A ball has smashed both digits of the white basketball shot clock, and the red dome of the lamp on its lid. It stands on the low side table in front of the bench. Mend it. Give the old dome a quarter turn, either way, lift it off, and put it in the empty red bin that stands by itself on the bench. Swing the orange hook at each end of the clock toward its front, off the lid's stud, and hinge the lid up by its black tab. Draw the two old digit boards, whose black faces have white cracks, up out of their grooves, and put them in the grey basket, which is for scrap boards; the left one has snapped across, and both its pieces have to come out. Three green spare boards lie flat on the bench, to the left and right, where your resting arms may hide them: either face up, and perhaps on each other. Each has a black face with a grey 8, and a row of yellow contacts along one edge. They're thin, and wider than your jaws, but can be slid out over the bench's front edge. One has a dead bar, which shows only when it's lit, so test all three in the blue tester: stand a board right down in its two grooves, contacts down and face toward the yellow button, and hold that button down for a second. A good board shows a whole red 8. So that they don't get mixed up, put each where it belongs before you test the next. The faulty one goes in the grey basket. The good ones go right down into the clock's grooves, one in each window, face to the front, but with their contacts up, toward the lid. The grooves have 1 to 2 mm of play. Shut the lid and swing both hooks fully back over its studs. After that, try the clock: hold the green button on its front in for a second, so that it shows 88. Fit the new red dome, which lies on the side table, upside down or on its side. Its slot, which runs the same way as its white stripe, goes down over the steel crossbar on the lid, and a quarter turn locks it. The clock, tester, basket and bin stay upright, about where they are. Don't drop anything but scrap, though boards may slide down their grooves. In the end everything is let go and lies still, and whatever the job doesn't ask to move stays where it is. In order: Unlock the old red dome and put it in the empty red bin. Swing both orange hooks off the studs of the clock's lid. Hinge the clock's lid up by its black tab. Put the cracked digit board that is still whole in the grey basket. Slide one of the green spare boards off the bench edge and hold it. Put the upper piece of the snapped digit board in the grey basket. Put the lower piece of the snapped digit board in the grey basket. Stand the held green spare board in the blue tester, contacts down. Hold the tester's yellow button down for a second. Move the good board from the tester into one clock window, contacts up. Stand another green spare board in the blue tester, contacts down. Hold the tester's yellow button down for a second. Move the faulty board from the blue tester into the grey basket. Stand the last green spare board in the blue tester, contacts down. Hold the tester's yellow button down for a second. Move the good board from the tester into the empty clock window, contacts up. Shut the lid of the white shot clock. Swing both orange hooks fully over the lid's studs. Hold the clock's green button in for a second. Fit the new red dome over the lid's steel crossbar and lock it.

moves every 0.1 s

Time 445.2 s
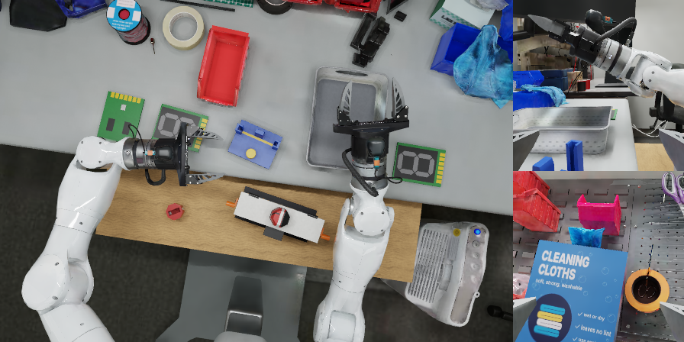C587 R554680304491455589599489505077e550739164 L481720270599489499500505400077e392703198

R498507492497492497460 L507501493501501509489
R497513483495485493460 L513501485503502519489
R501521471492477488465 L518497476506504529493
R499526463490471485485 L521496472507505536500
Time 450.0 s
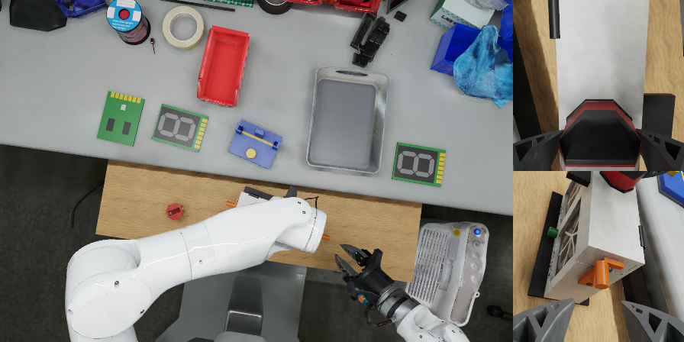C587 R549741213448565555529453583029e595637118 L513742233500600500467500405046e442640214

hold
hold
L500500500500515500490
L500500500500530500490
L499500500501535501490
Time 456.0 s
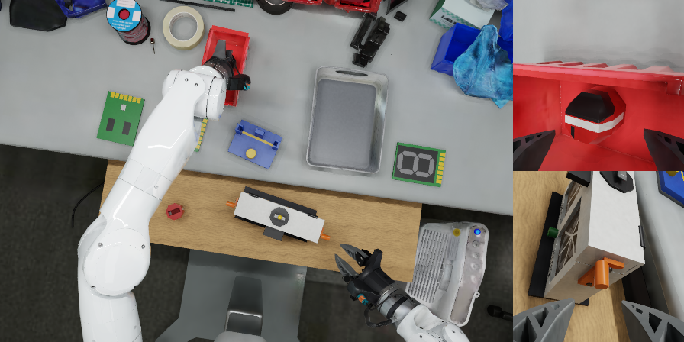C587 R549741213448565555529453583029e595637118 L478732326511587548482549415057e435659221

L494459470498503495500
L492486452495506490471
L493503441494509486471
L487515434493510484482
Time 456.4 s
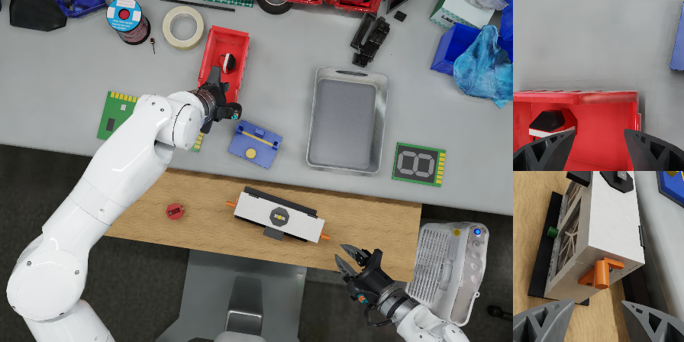C587 R549741213448565555529453583029e595637118 L478730305529587539477546414031e412652213

L487514435494510483500
L487514435495509483500
L487514435495509483500
L487515434495509484500
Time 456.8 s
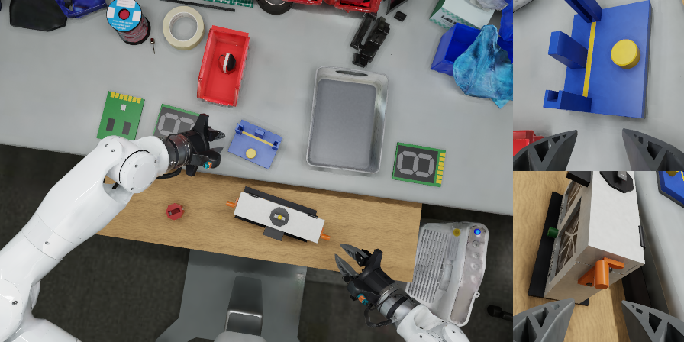C587 R549741213448565555529453583029e595637118 L477735278554580525473545415029e388659199

L486517435496508485500
L489518434496507487500
L492518434496506487500
L500517441497505489500e477526459
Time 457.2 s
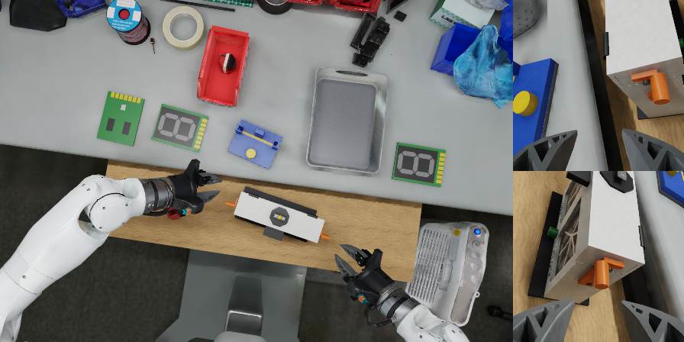C587 R549741213448565555529453583029e595637118 L475742251571569514471547417029e375669183

L504517448498503492500
L503511469498502496500
L499505489
hold
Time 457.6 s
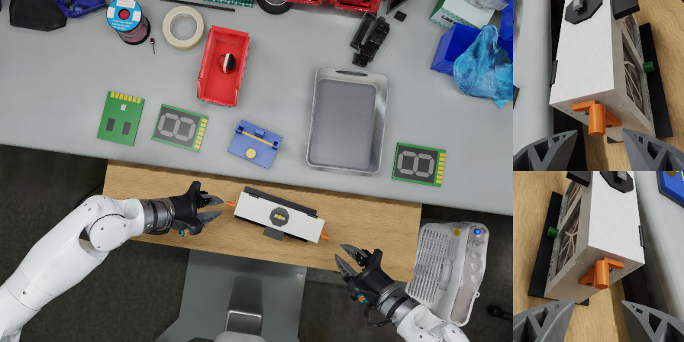C587 R549741213448565555529453583029e596638118 L476745240575566511471547416029e371673176

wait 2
R494507506 L505506502
R488514513 L513512503
R484516515 L516516501
R485515514 L516517500
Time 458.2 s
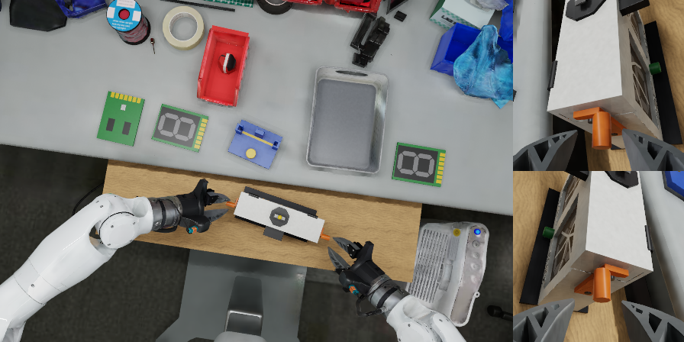C587 R545747217448566555529453583029e601645121 L481749242575565511472547416029e373673180

R487514513 L507513495
R488513512 L500510488
R492510502 L496508486
R494508492 L495508487
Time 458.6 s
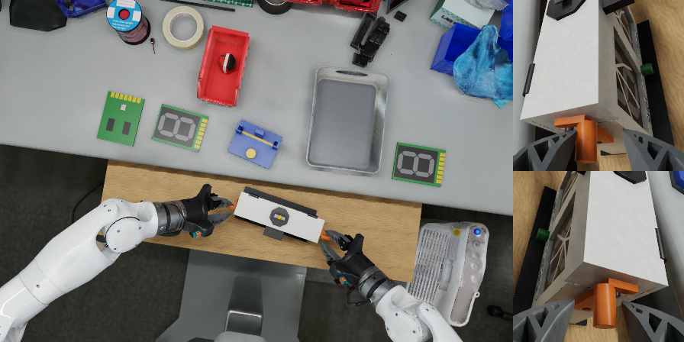C587 R541751220448565555529453583029e604652124 L482752238575566511471547417029e373673180

R495507487 L494510487
R495507486 L495511488
R495509486 L497507492
R495511486 L499503496
